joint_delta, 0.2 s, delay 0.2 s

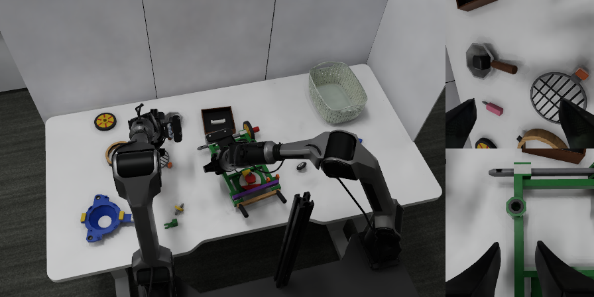R joints 60 121 -87 -35 44 71, 317 67 85, 50 9 -86, 19 -98 0, 34. L joints -2 107 -68 -16 26 110, 447 238 97, 46 -16 -87, -86 15 -49, 82. Camera -433 230 1231, 57 -12 -81, -21 -98 0

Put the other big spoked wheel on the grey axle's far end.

R501498502500504499501 L597551435317530526515
